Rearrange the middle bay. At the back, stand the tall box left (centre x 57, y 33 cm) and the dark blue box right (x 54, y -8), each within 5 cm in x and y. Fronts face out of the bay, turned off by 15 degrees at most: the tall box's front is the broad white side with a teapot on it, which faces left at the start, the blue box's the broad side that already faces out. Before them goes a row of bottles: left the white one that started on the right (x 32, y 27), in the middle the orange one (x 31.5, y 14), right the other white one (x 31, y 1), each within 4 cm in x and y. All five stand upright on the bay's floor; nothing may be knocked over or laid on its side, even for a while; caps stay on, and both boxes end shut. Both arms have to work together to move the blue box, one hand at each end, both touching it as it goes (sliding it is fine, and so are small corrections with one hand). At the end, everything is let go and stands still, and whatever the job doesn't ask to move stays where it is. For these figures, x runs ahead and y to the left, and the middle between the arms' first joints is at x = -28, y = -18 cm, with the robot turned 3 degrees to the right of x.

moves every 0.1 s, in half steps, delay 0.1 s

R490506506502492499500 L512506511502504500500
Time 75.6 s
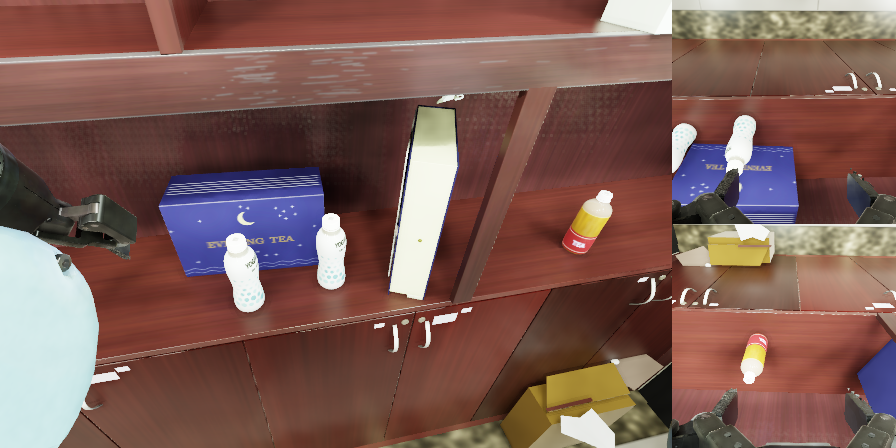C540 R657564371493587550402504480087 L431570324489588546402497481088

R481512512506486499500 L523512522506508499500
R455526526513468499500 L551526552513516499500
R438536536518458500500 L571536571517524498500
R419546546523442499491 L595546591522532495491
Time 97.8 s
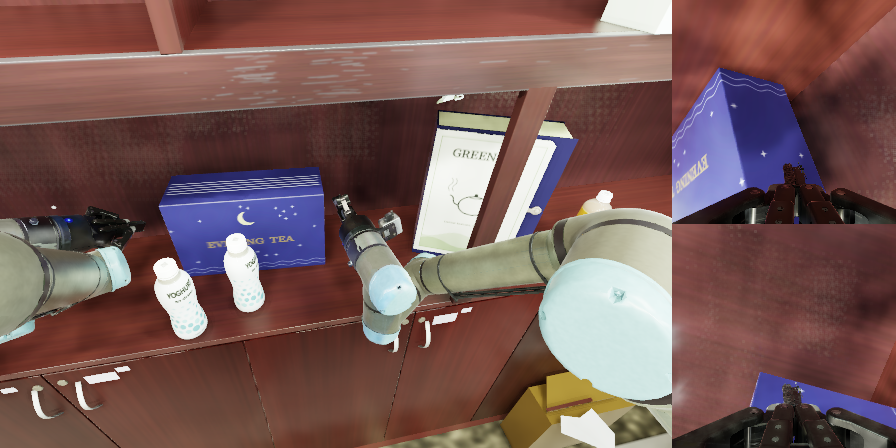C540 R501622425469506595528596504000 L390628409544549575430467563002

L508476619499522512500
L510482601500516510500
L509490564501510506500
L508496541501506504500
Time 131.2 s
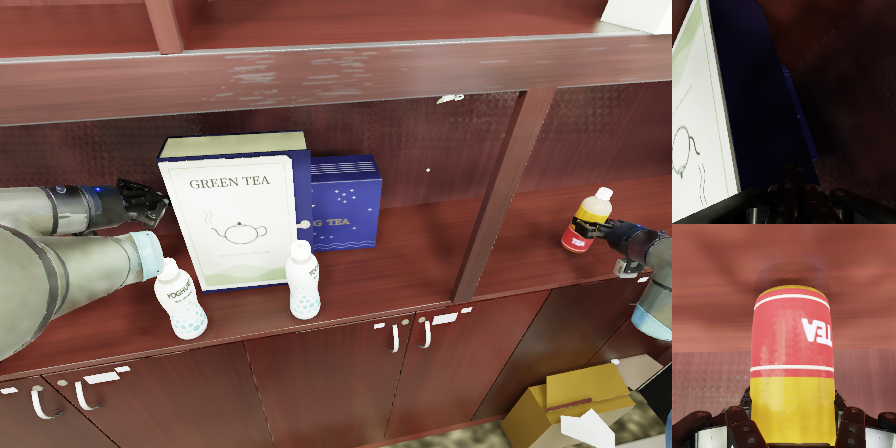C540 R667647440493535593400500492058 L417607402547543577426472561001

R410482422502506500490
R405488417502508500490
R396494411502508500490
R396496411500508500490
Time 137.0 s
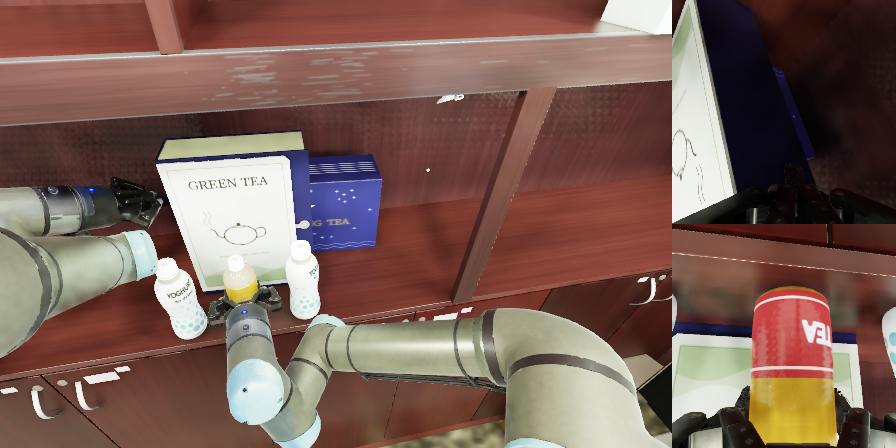C540 R450651380468534588406500466067 L414606402547543577429466562001

R506496485500500500517 L475478494536522540500
R510490469500500500506 L479476495539522544500
R524478444500498498500 L484474496541522545500
R533462432501496496500 L488474497541522545500
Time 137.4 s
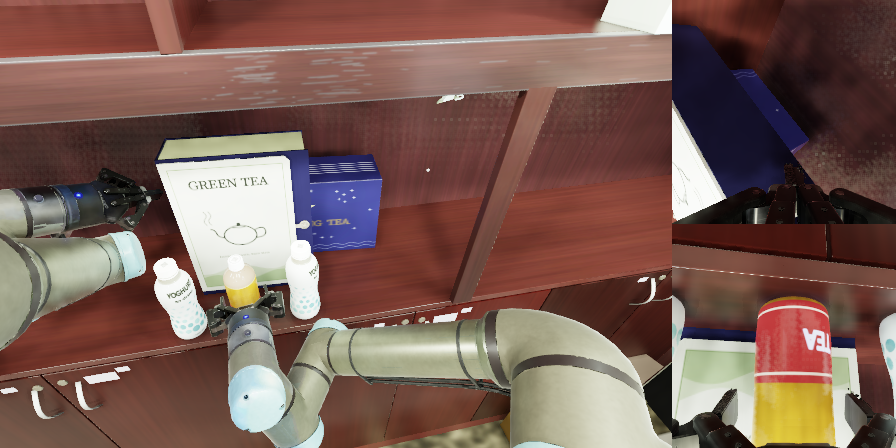C540 R451651377469535588406501466087 L410602401548537580450437559001

R548432438503490488500 L495474497540522547500
R555412452504486483500 L499474498540520549500
R567386479508480475481 L503476497537516544500
R571378495509476471481 L505478497534512539500
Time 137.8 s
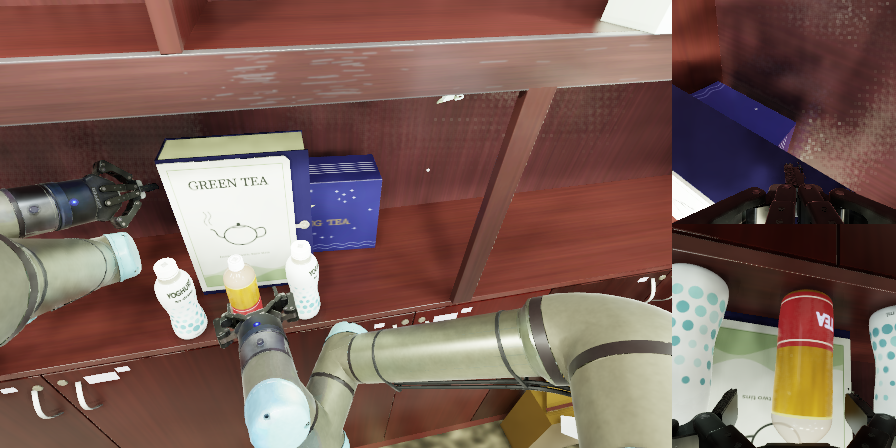C540 R460639366466536587409509460087 L410597400549531582481413544001

R577380521511476470461 L507486498524508528500
R574392533511476472477 L506492499516506520500
R576408558516478469460 L502496500506502508500
R577418574518478467475
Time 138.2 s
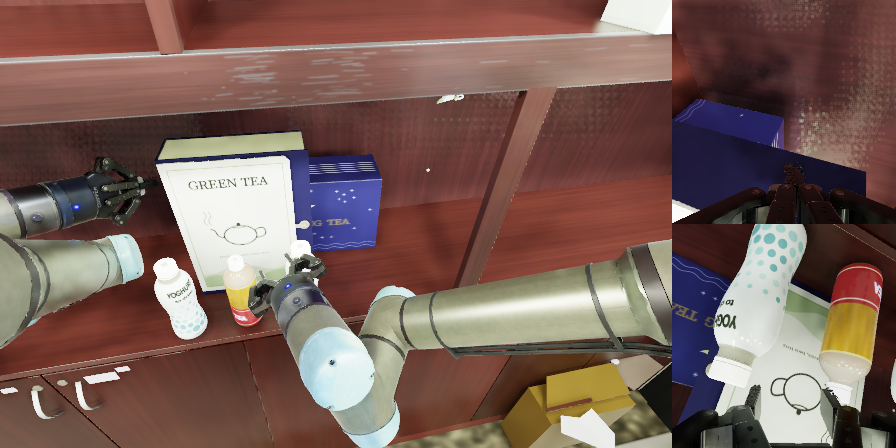C540 R474619370460537584419529449050 L411595400548527583498405532001

R580430596524480463460
R580436604528480460476
R572444610531484458473
R562448610530486460487
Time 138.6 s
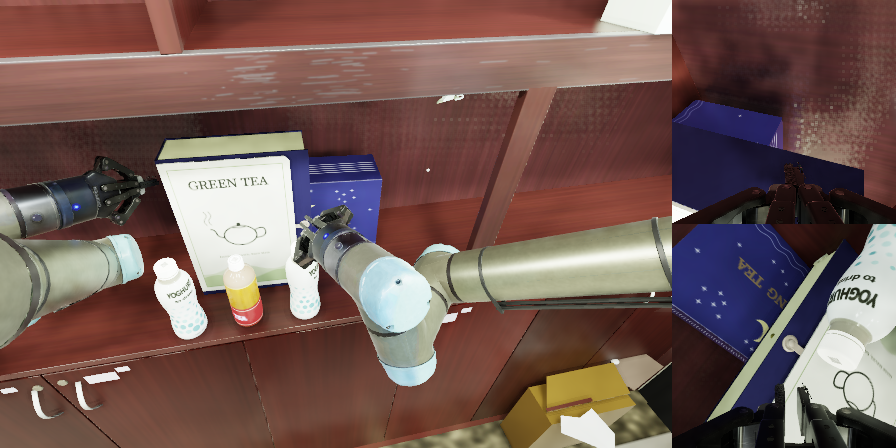C540 R488607388458535584437555446010 L411595400548527583499405531001

R539452608526486461492
R522452604525486465500
R499462590522488470500
R487474577518488476500
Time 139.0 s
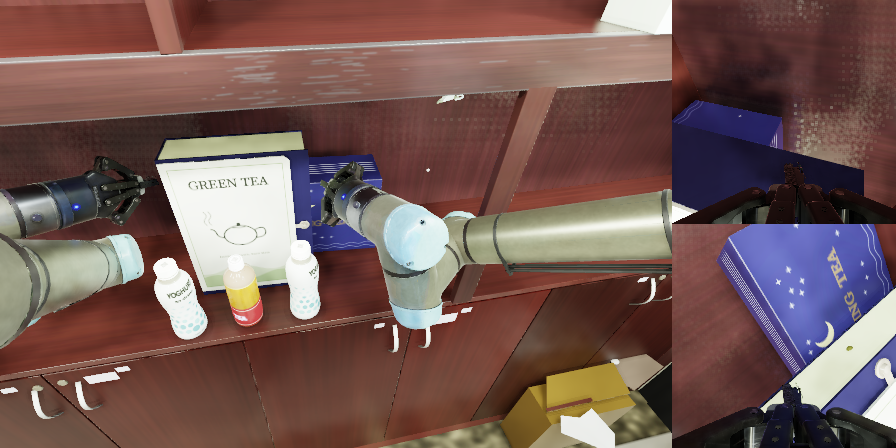C540 R495598407459530586457577452000 L411595400548527583499405531001

R483484552511490482500
R490490533507494489500
R495496511
R497500505
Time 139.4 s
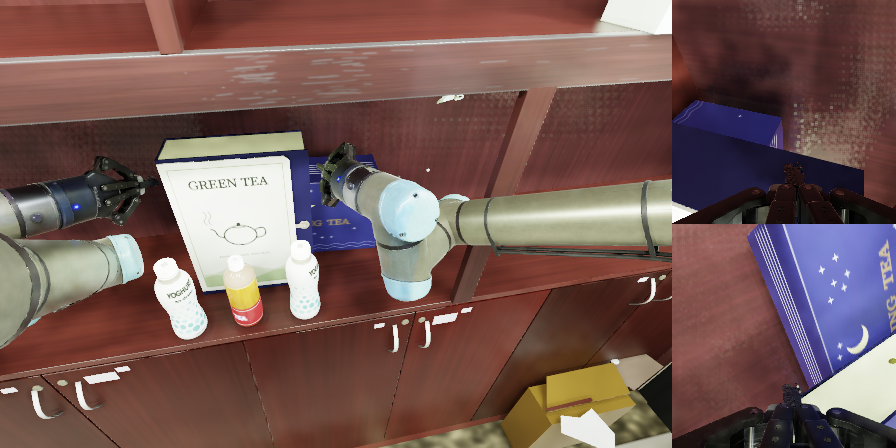C540 R493595416458529586468584456000 L411595400548527583499405531001

hold
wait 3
R498500500 L504500499
R495500497 L508500500
R487500495 L516502500
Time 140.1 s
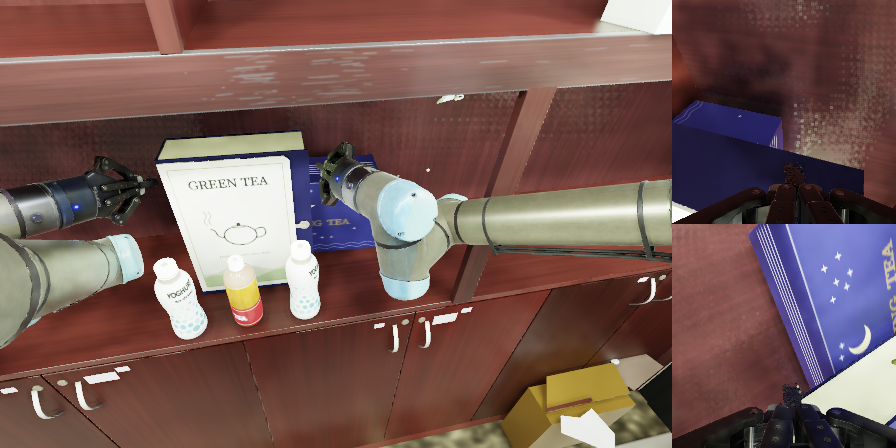C540 R492595417458529586468584456000 L411595400548527583499405531001

R481500493 L524498502
R477500494 L529498501
R477500494 L529496501
R483500496 L521498499
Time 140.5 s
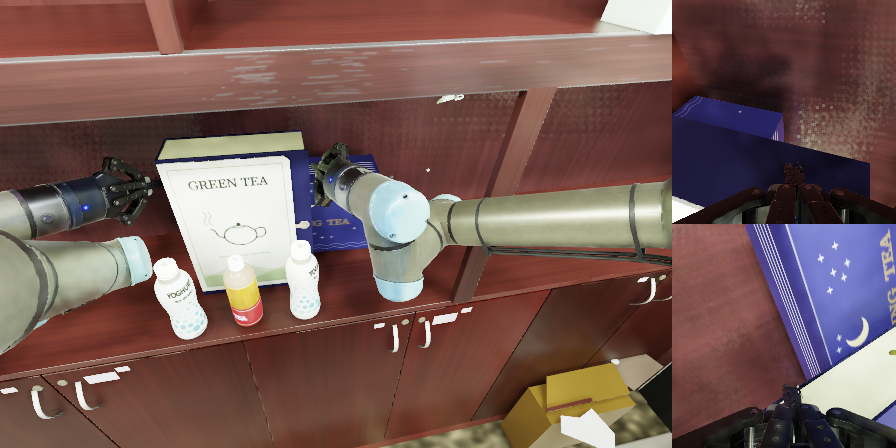C540 R489595416457528586468584456000 L415595400548527583499405531001

R488500497 L516496500
R493500496 L508498500
R495502497 L506496499
R495500495 L506496499
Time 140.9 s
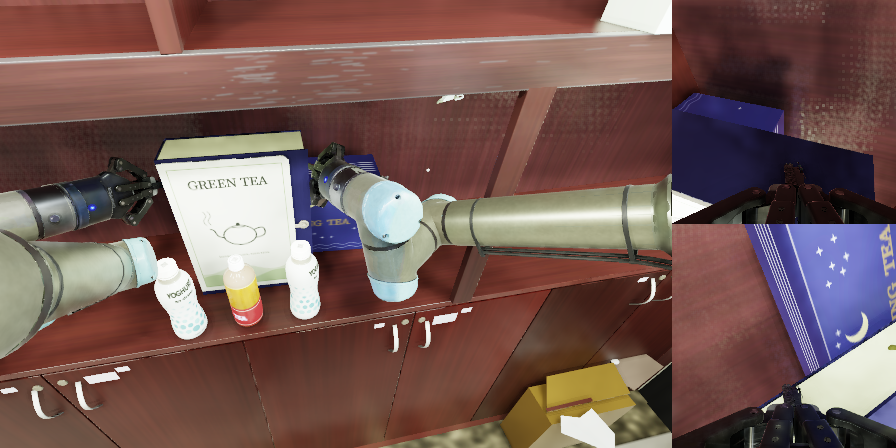C540 R488595416458528586468584457000 L416595400548527584498405531001

R495500495 L506496499
R495500497 L506496499
R495500497 L506496499
R495500497 L506496499
R495500495 L506496499
R495500495 L506496499
R493492494 L506488499
R493484494 L508480500
R487480495500496500500 L502476499
R480478491500494500500 L496478499501500502500
R464482489500488502500 L478486497501496502500
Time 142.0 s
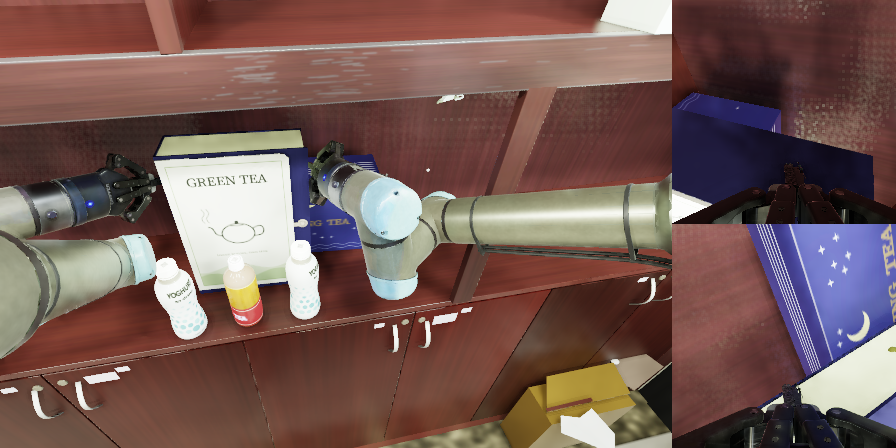C540 R487594416458529586469584456000 L416593400547527584498405532001

R452488486500484502500 L466490494501492502500
R432494483501478502500 L449494492501488502500
R424500482500474500500 L438494491501488502500
R413498479500472502500 L428494491501486502500
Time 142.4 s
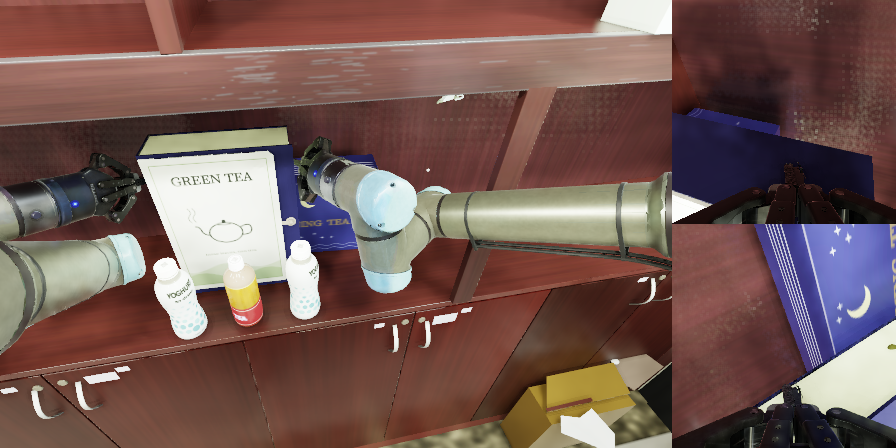C540 R479592415450529582473584454000 L408592399542528587498405531001

R409496478500470502500 L424494492501484502500
R408496482501470502500 L423498494501484504500
R406498479500470502500 L423496496501484504500
R408498482500470502500 L424498498501484504500
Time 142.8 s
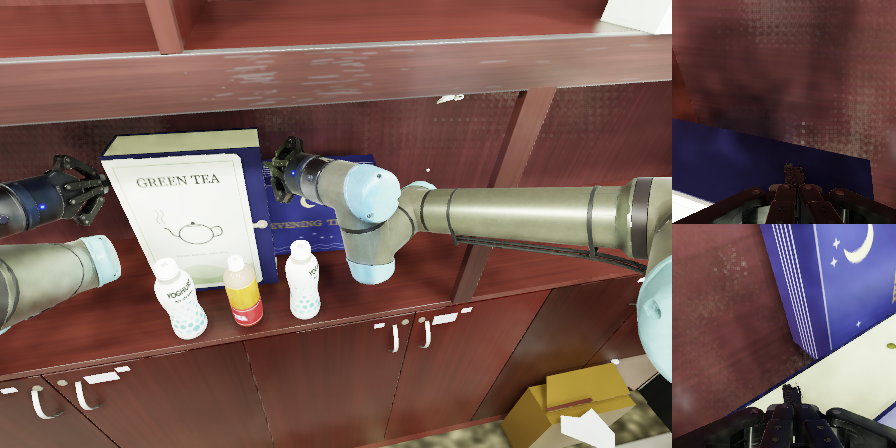C540 R464592413436528572481584450000 L393592397531528591497405531001

R410498482500470502500 L424496500500484502500
R408498482500470502500 L423496504501484502500
R410498482500470502500 L422496506500486502500
R412498483500470502500 L426498507501486504500
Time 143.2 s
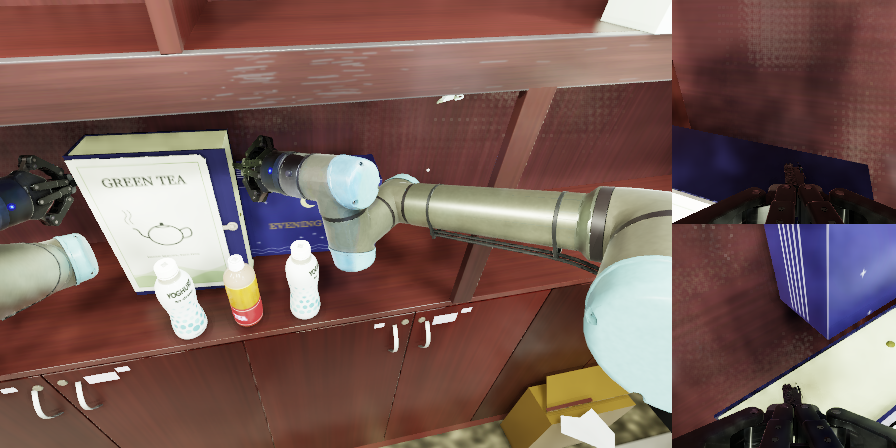C540 R448592411425528559489584446000 L377592397519529594495405530001

R416498482500472500500 L431496506499486504500
R428498482500476500500 L443498505500488502500
R440498483500480500500 L453496505500490502500
R457500483500486502500 L472498504
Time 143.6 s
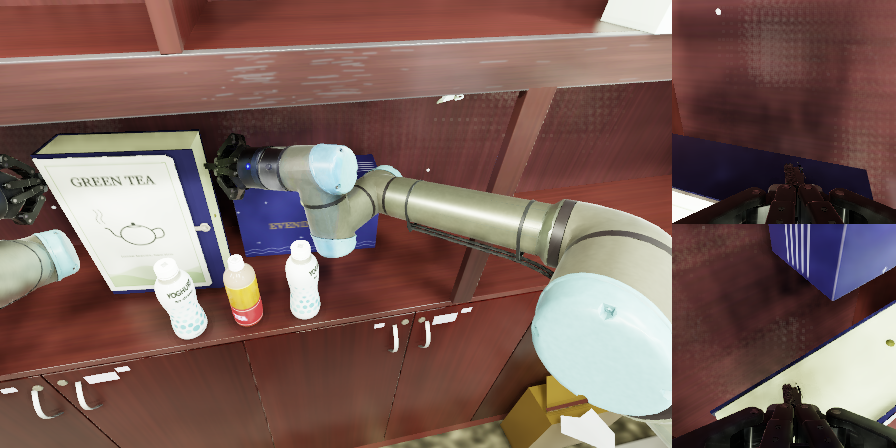C540 R435592410417528548497584445000 L364592398510530595494405531001

R468498488500490502500 L485496504502498500500
R482504487500494502500 L499502504
R489508487 L505508503
R497514489 L509510504
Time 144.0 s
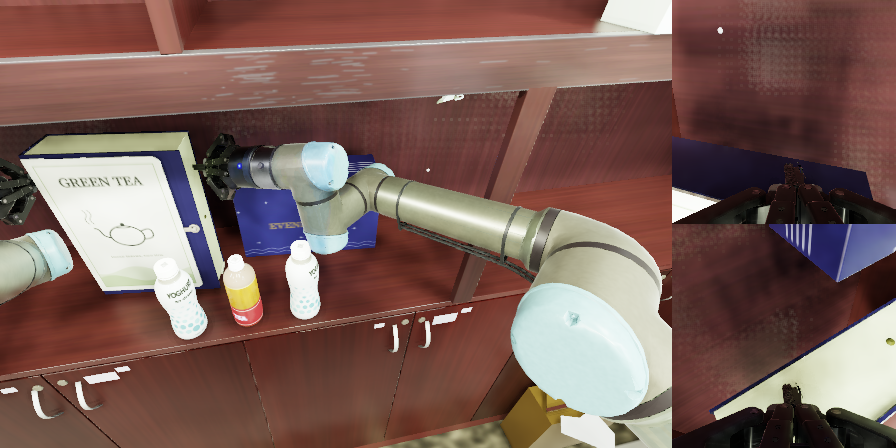C540 R430593409414527543499584445000 L359593398507530595493405530001

R496512491 L507512504
R496506491 L508506502
R496500493 L508500502
R496500493 L508498502
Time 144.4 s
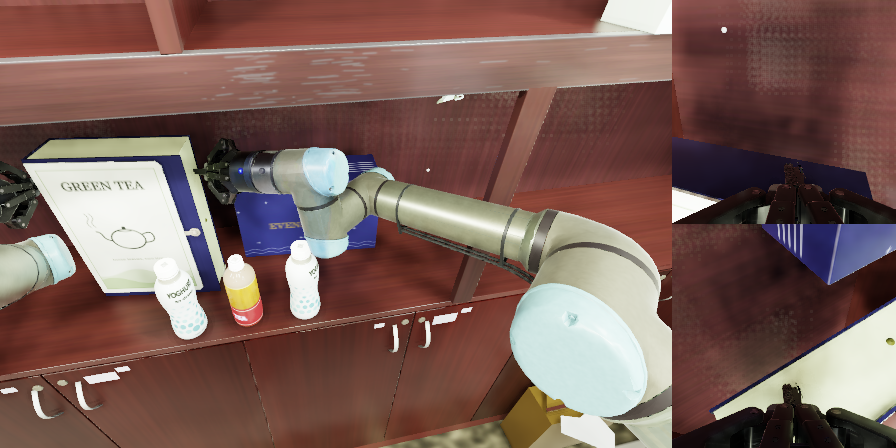C540 R430595409414527543499584445000 L359595398507530595493405530001

R496500493 L508498502
R496500493 L508498502
R496500493 L508496502
R498500493 L508496502
R498500493 L508498502
R504500493 L503498503
R510500492 L498498501500500500500
R535500482494502501500 L481504502495492495500
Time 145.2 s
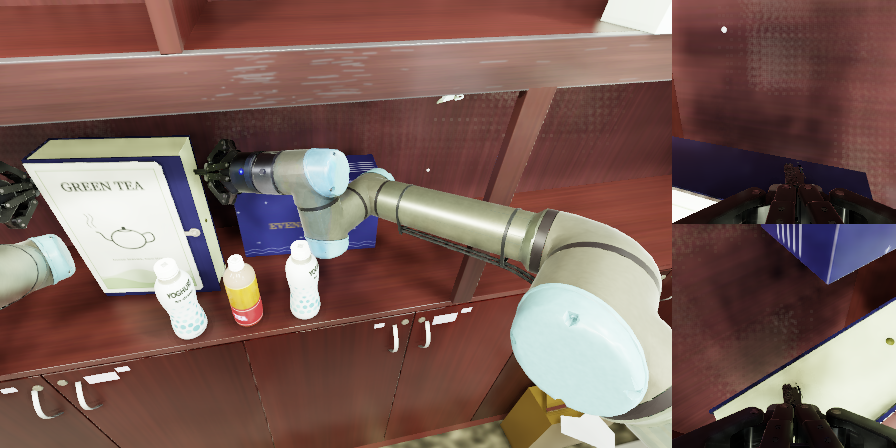C540 R430595408413527542500584445000 L359595398507529595493405530001

R557496477491508502500 L465510502492484492500
R589496454482516506514 L459516500486470482500
R607498440478520507510 L459522498483460475500
R622498421471524509531 L474528488484452463500
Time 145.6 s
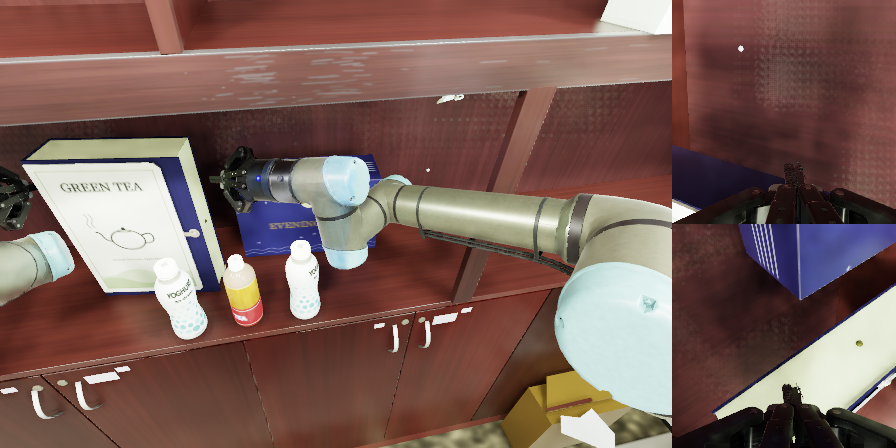C540 R442597403416529545495579439006 L352597398497535593482408534001

R623498419471524509519 L484530480487450460500
R626502415470526511540 L502532459492452455514
R625502417470526511531 L511534447497456454509
R626502415470528513540 L527540432500466451520
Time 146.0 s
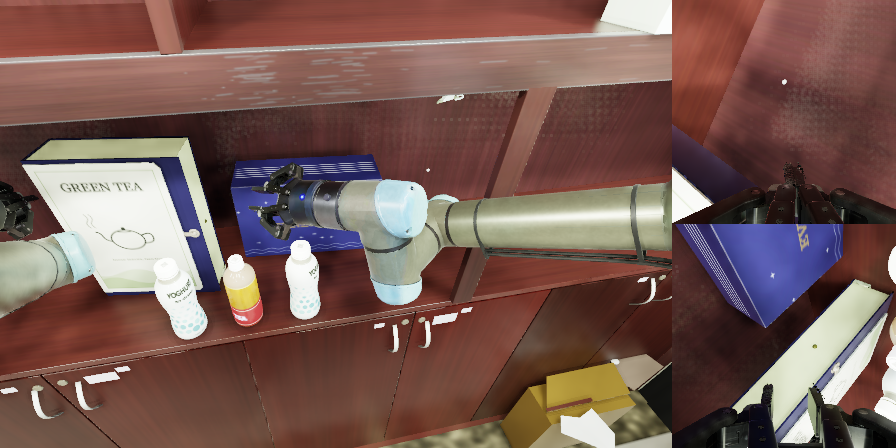C540 R465598388422534552480565427036 L350604393480546587448420530007

R624502415472528514535 L539542433502476449509
R624502415472528514533 L562552441497490446527
R621502418474526514520 L573560452495496445517
R613502427476524513511 L590572470485500443536
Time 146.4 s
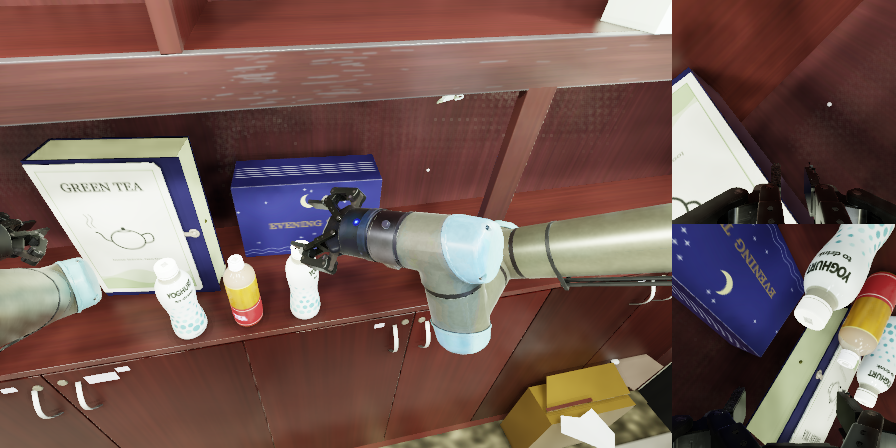C540 R485599374428538558464551422076 L356611383482552584424439521022

R603504432478524513500 L594582480479498441527
R581502446483520510500 L590584495471492441539
R567500453485516509500 L581584499469484443530
R543498469490510506500 L568582508466474446529
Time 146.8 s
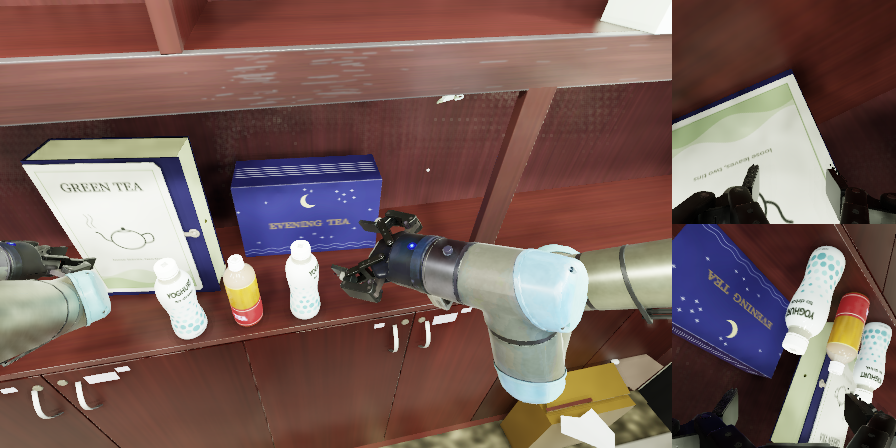C540 R506601361435542564447535423086 L374628378504567574405479524064

R530498478493506504500 L559582510467470449517
R510498492 L557582518464468454511
R505498495 L558582522463470458500
L557572528466476469500
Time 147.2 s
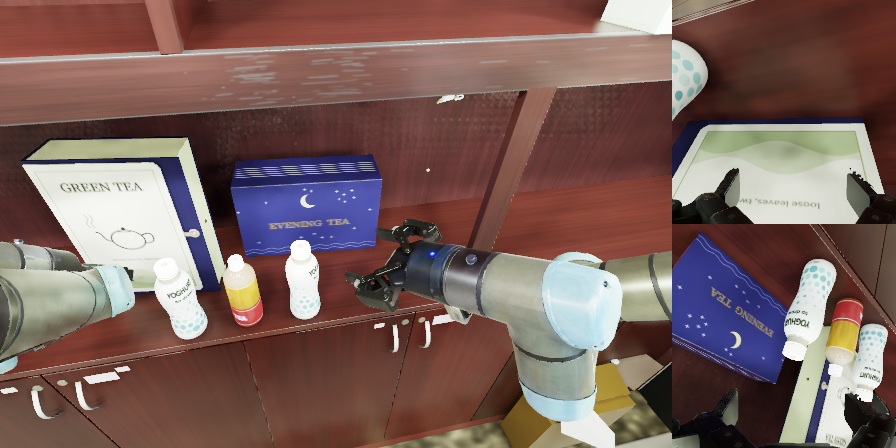C540 R511601357436543564443531423086 L385643380515579560401514506087

L550562531473482477500
L537540525484492488500
L524524518489496493500
L510508509
